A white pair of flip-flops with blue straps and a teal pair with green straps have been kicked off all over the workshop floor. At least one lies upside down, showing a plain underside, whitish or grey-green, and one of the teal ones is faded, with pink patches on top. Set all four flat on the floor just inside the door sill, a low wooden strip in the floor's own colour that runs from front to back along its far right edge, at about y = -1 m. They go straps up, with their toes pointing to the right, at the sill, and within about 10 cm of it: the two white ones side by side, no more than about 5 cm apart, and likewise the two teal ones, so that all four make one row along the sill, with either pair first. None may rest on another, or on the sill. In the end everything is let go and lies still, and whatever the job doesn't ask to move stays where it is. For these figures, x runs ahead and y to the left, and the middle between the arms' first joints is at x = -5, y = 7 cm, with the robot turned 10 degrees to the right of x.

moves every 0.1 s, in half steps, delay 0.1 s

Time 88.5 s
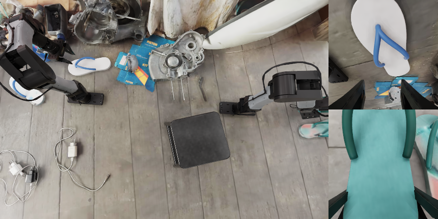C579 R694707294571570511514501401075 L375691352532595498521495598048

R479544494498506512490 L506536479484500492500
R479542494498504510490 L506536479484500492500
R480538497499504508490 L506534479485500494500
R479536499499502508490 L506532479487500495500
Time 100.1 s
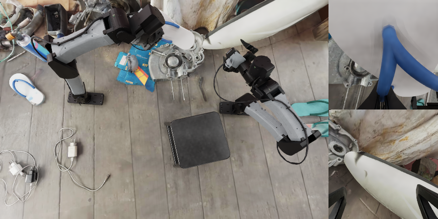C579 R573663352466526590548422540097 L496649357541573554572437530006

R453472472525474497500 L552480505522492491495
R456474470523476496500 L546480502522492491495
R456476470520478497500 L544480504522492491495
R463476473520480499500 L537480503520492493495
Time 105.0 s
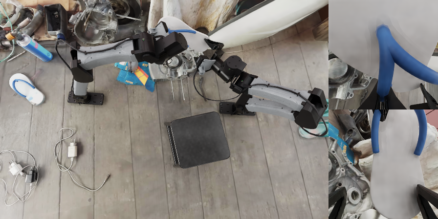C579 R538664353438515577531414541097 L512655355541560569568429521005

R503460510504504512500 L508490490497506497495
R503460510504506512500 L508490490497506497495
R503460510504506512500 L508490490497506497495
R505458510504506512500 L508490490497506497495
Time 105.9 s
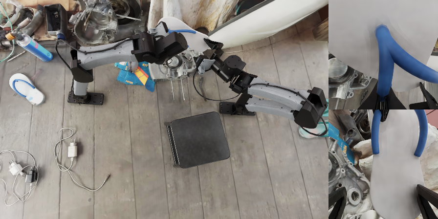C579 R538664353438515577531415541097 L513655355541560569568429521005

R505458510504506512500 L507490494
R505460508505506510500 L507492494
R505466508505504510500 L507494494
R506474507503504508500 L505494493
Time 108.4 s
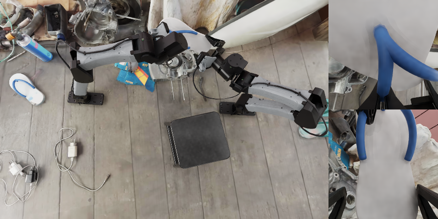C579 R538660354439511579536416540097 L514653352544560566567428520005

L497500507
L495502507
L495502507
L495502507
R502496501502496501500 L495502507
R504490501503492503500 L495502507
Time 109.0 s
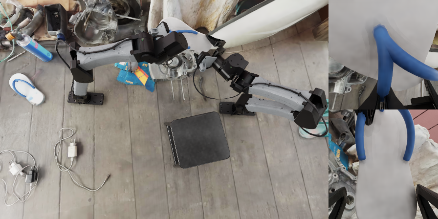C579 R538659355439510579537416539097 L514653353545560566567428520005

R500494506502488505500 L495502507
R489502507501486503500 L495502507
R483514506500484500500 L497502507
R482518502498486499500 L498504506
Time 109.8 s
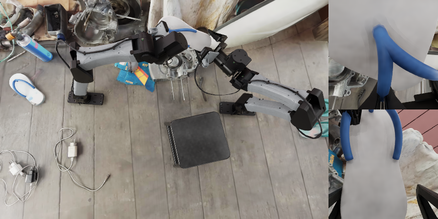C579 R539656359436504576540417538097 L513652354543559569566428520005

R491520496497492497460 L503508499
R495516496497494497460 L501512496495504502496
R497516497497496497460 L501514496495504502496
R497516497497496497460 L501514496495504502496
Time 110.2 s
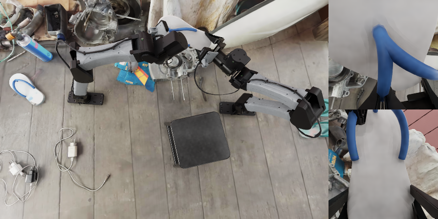C579 R538657359434504575539417539076 L513652354543558569566427520005

R497516497497496497460 L501514496495504502496
R497516497 L501514496495504502496
R497516497 L501514496495504502496
R497516497 L502514494495504502496
R497516497 L502514494497504503496
R497516497 L502512494497504503496
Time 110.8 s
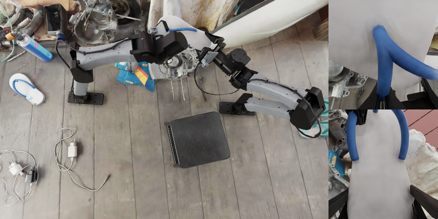C579 R538657359434504575539417539076 L513652354543558569566427520005

R497516497 L500512494497504503496
R497514497 L502512494497504503496
R497514497 L500512494497504503496
R497514497 L500512496
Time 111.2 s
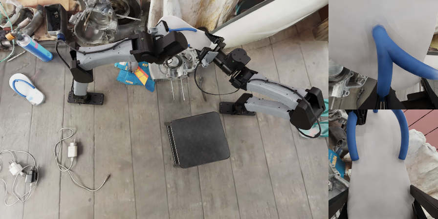C579 R538657359434505575539417540076 L514652354543558569566427520005

R497514497 L500512496
R496512499 L500512496
R496512499 L500510496
R498510499 L500510496
R499510497 L500508496
R497508497 L500508496
R497508497 L500508496
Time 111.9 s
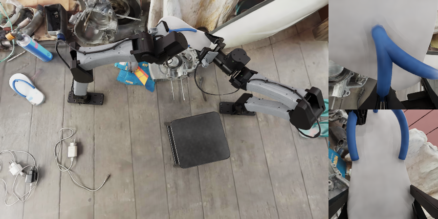C579 R538658359433505574539417541076 L514652354543558569566428520005

R497506497 L500506496
R497506497 L500506496
R496506499 L500506496
R497506497 L500506496
R497506497 L500506496
R497506497 L500506496
R497506497 L500506496
R497506497 L499506497
R498506499 L499506497
R500506500 L500506496
R498504499 L500504496
R498504499 L500504496
R498504499 L499504497
R498504499 L499504497
R498504499 L500504496
L500504496
R498504499 L499504497
L499504497
L500504496
L500504496497502501540
L499502497497502501540
L498502499499500502525
R502496501 L497500503
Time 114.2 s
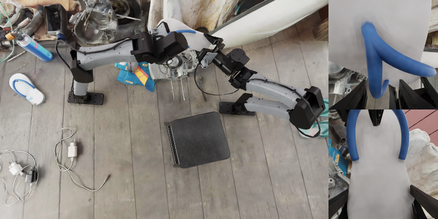C579 R537659359433507574536416541076 L514653353545560566567428520044

R502496501 L495498502
R502496501 L494498504
R502496501 L494498504
R525504518496502499490 L483482487
R548510537494504493490 L471466470
R543504533498502495490 L475460471
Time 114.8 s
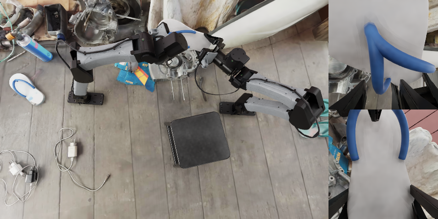C579 R540661361434510574535416542076 L513655352543562565570431520045

R547486522500498496490 L464438471503496493500
R555480519496496494490 L445422475504496491500
R566470523496498494490 L433408475502496490500
R565446516501498498490 L419414478500498494500
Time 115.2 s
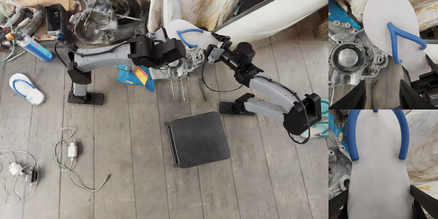C579 R551668366439523576530418549076 L509654346541566563574436519045

R566426508502498501490 L415434483498500499500
R565420503503498503490 L415454487497502503500
R566414495504498506490 L414470489493506506500
R563416485501500509490 L411476492492508510500
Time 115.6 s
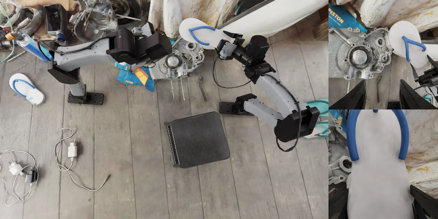C579 R565667368444533576529422555076 L496646342541568561576438518045

R558418481501500509490 L413478493494508511500
R554410476502502511490 L412480501495508509500
R554410469501504513490 L409486504494506511500
R551408466501506513490 L410490506494506511500
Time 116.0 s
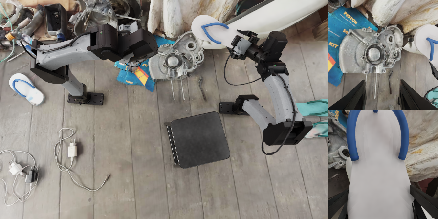C579 R578663365448539576536429561075 L483645340539574554582445516045

R548404463503510516490 L410492506494506511500
R545402461501514515490 L405498507494508511500
R538408463503514516490 L414498506494506511500
R534408468503516516490 L412498507495506509500
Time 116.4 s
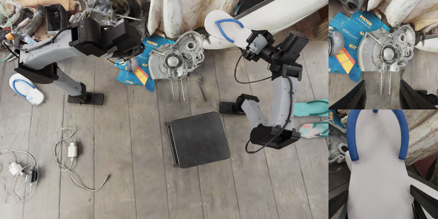C579 R589654359454542579548438561075 L469645341535580549587452515045

R533414470500520517490 L412502507495506509500
R529418475500520517490 L414506508494506511500
R529422479500524517490 L414506508495504509500
R529426481498526516490 L414510508495504509500
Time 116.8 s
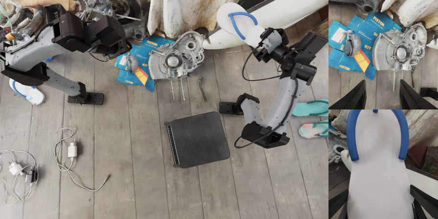C579 R596645354462542582560444556075 L456647342532584544590458515045

R527432485498526516490 L418510507495504509500
R532436489496528516490 L418508507495504507500
R537442488494532517490 L414512508495504507500
R538446491494532515490 L418512507497504507500
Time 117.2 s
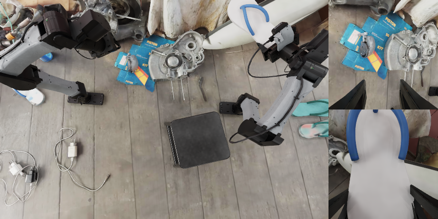C579 R601638352471544585572451550075 L443649343529587540591462515045

R540448491495534513490 L418512507498502506500
R544450491495536513490 L415514509498502506500
R541454492496536511490 L421516506497502507500
R546456492496538511490 L421516504500502506500
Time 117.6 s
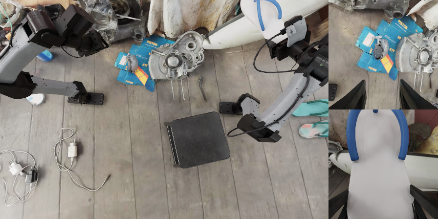C579 R607633350482547586582459540075 L430651345526589538592465517045

R548458491494540511490 L419518506500500506500
R547460490496538511490 L423518505502500507500
R548462491496540509490 L424516503503498508500
R551462489496542509490 L420520502503498510500
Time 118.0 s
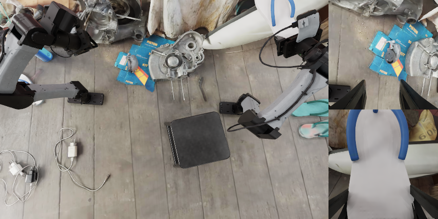C579 R614630349494551586590466527075 L417654347523589538592467520045

R547462488499540508490 L426518502503498510500
R552466488499542508490 L425518500503496510500
R555468484499544508490 L423522499504496512500
R549468484502540507490 L433520496502496511500
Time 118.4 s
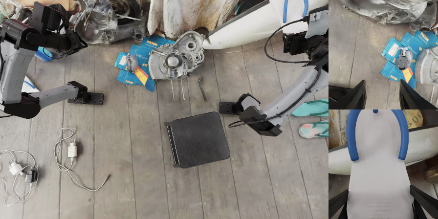C579 R622627348509555583595471509075 L402658349516590541592471527045

R549470482502542507490 L434520494501496515500
R551470479503544508490 L427522494500492517500
R546470479504542506490 L433520492500492517500
R547476477505544504490 L430520488495492519500
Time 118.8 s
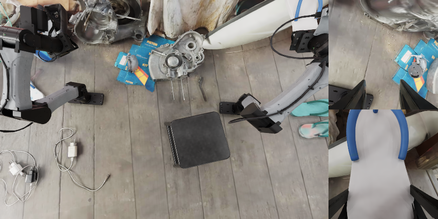C579 R628626347520557580597475494075 L392660349508590543591476533045

R547478473507546505490 L424522486492490521500
R546478475507544503490 L428522486492490521500
R549484472510544502490 L426520481488490519500
R549490467510546502490 L421518477486488520500
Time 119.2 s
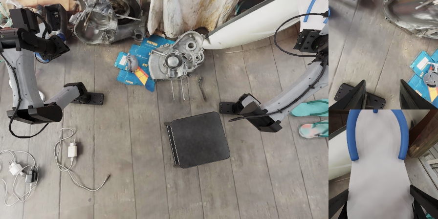C579 R634626345533558575595478476075 L380664348497592540590485541045

R542498467510544502490 L425518478484488520500
R542512467509544504490 L424520475478490517500
R548520465511546504490 L416518473477490517500
R546522464509544504490 L419514471477490517500
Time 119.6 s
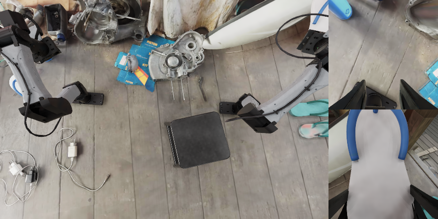C579 R640628341545556570589480458075 L368666345488594533586494550045

R550532465511546504490 L420510470475492514500
R553538469512546502490 L415504470476492512500
R551542468512544502490 L418498473479494511500
R552548470511542504490 L416488479481496510500
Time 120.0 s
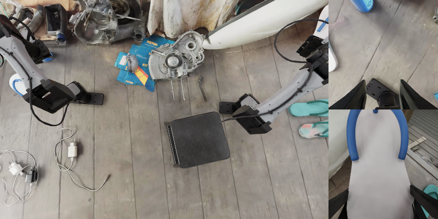C579 R647635338557554562579484441075 L356670341484597519583503556045

R556550472511542504490 L413484480484498509500
R557554474509542504490 L412482479484498509500
R558558477509540504490 L414488478485500505500
R560558476509540504490 L412490479487500506500
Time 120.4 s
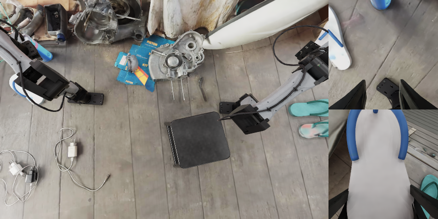C579 R656646336566554553568488428075 L343671338486599509581507558045

R560556476509538504490 L412490479488500504500
R562558478507538505490 L412492479490502503500
R561562480506536507490 L412496477490502503500
R559562480506534507490 L415498476491502501500
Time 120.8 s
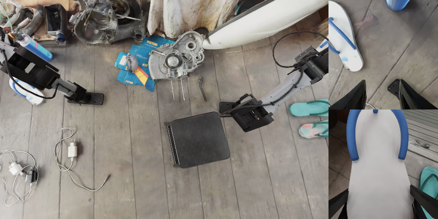C579 R665657335572554544557491418075 L331672335489599503581507558045

R558562477504534506490 L417502475493502502500
R558562477504534506490 L416506473494502500500
R556564476504534506490 L419508471494502500500
R553566473504532506490 L420512470496502500500
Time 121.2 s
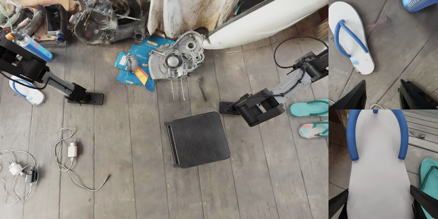C579 R674669334575556535546494411075 L319675332493600500582505557045

R551566472502532505490 L422516468496502500500
R549566472502532505490 L424518469496502499500
R546568468502532505490 L426522470
R543570465502532505490 L428524469498502499500
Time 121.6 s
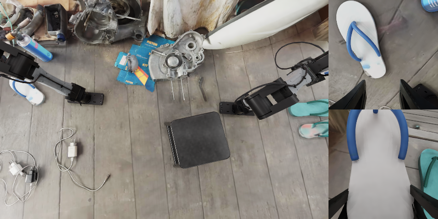C579 R681681333576559527535497406075 L307680327497600498583503556045

R539570464502530505490 L434524466501502498500
R537572465500530504490 L435528467
R533572463500528504490 L439530468502502501500
R526560465500526504490 L452524475502502501500
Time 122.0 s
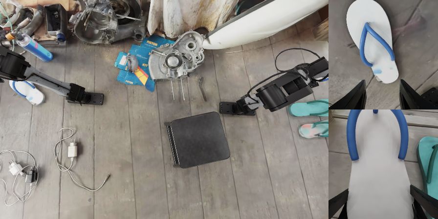C579 R687694330576562518525498403075 L298687322501600498583500556045

R522552465499524504490 L457522479502502501500
R520542471500520500490 L461520483
R517538472500518500490 L463518484502500501500
R512528475500516500490 L471510487
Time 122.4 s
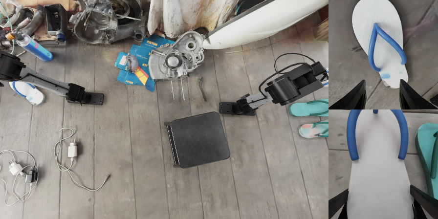C579 R690704327576564513518499402075 L293692319503600499584498554045

R511520476501516498490 L475508488
R512514481501514496490 L478508490
R512516481499514497490 L478508490
R510518480498514499490 L480510490
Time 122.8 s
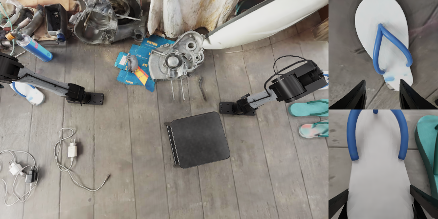C579 R690708326575565511516499401075 L291694318503600499585498553045

R510514480499512497490 L485510490
R510512480499512497490 L486512492
R508512479499512497490 L488514491
R507510481499512497490 L490514492
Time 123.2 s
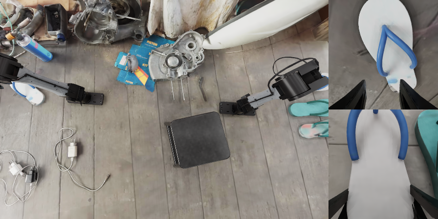C579 R691712325575566510514499401075 L289696317501600499585499553045

R506504483499510497490 L497514492
R508500484500510496490 L498514493500496496500
R510496485500510496490 L498512493
R508496484499510497490 L498512493
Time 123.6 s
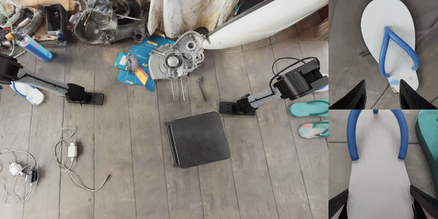C579 R691713325575565510514499401075 L289696317501600499585499553045

R508496486499510497490 L498508493
R508496486499510497490 L498506493
R508496486499510497490 L498506493
R508496486499510497490 L498506493
R508496486499510497490 L498504495
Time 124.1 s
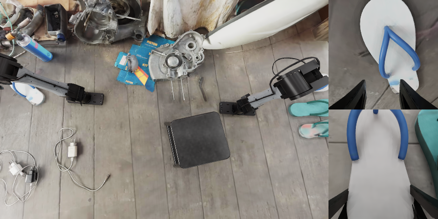C579 R691713325575565510514499401075 L289697317502600499585499553045

R508496486499510497490 L499502497
R507496488499508497490
R506496489501506498490 L496498499
R504498495
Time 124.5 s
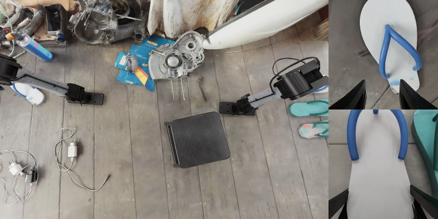C579 R691713323576565507511498401075 L289698316503600499585498553045

R505498498
R503498499
R504496500
R504496500
R504496501
R504496501
R504496501
R504496501
R504496501
R504496501 L497496501
R503506499 L500514500
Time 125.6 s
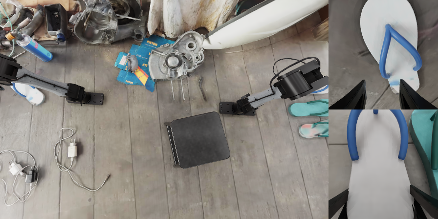C579 R691713323576565506510499400075 L289698316503600499584498554045

R503516499 L503534497501502503500
R501522498499502502490 L510552497
R494526493 L523556496500504494500
R494520493 L520540497500504496500
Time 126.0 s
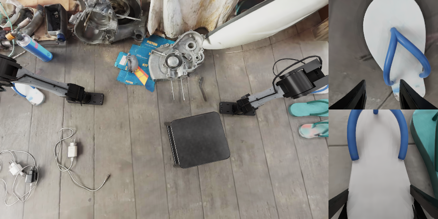C579 R692715323576564506509499400075 L287703316500600500584500555045

R495512496 L518534498500504496500
R493512495 L517532500500504496500
R493512495 L515532499500506496500
R493510495 L517528500500506494500
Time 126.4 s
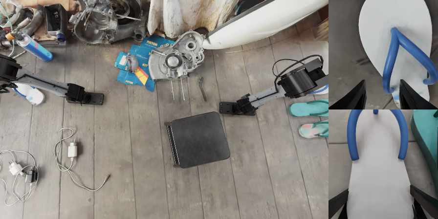C579 R692716323576565506509499400075 L288707316500600500584500555045

R493510495 L518528498500504494500
R493508495 L515530499500504494500
R493508495 L515532499500504496500
R493508495 L517530500500504494500
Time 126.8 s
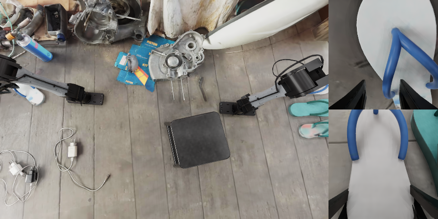C579 R692716323576565506509499400075 L287709316500600500584500555045

R493508495 L520528499500504494500
R495506496 L517522500500504494500
R495504496 L517518500500504494500
R495504496 L517516500500504496500
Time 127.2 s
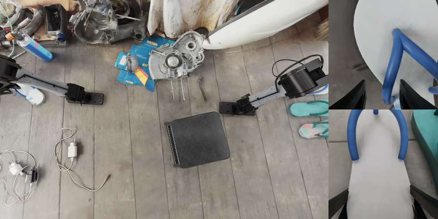C579 R692716323576565506509499400075 L288711316500600500584500555045

R495504496 L515514499500504496500
R495504496 L517514500500504496500
R495504496 L515512499500504496500
R495504496 L515512499500504496500
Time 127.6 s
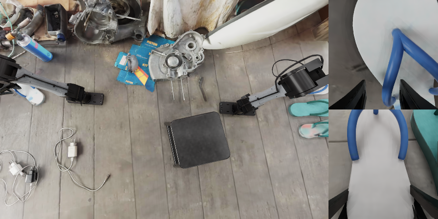C579 R692717323576565506509499400075 L288712316500600500584500555045

R497504497 L515512499500506496500
R497504497 L515512499500506496500
R496502499 L515512499500504496500
R496504499 L515512499500504496500
R496502499 L515512499500504496500
R496502499 L515512499500504496500
L515512499500504496500
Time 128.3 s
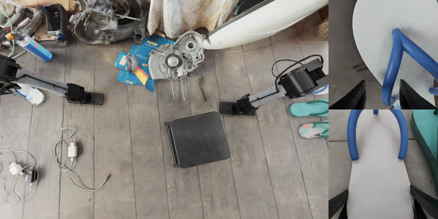C579 R692717323576565506509499400075 L288712315500600500584500554045

L513508501
L506504500
hold
hold
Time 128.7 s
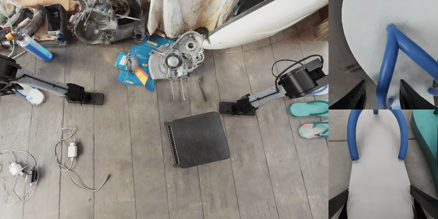C579 R692717323576565506509499400075 L290713315502600500584498554046

hold
R498502499500500500523 L502500501500502500460
R498502499500500500523 L502500501500502500460
R500500500500500500519 L502498501500502500478
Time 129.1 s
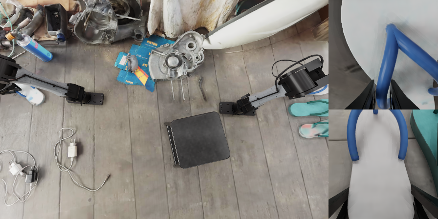C579 R691717322576565505509498400088 L290713315502600500585498553014

R504496501 L502498501500502500494
R505496504 L502498501500502500495
R505496504 L500498500500500500495
R495476502 L500478500
R486458503 L500456500
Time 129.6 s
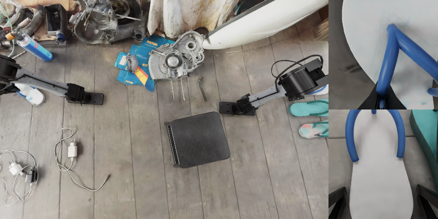C579 R691718322575566505508498400097 L290713315502600500585498553005

R477430510502498494500 L499430504499498504495
R473414515502496490500 L491406507499496508495
R462418528502492490500 L491390514500490517495
R458424533501488487500 L495382518500484523495
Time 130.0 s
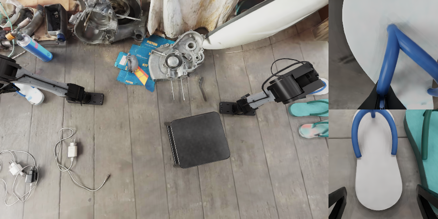C579 R685709321574567504509496400097 L293708315509600500584493554005

R450434537499484487500 L509378522499476525495
R443444536496482488500 L517380528498472527495
R437450536494480487500 L525388529498470527495
R435454535495478485500 L536394524499466525495
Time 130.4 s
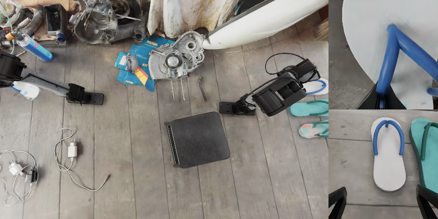C579 R676699326577563510518494402097 L296695318502600500579498561005

R434458533494478483500 L548406520499464521495
R432462532494476483500 L558418518499460519495
R431466530494474483500 L562426517499460519495
R430466527494472483500 L565428514501458520495
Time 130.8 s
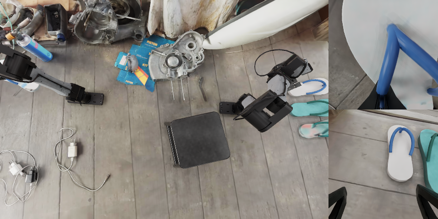C579 R664693332579557520531490406097 L303682323493600501570504572005

R429468529494470481500 L568430513503458520495
R429470529496468481500 L570434512505458521495
R429472529496468481500 L573438511507458522495
R430472527498466482500 L574444509507458522495
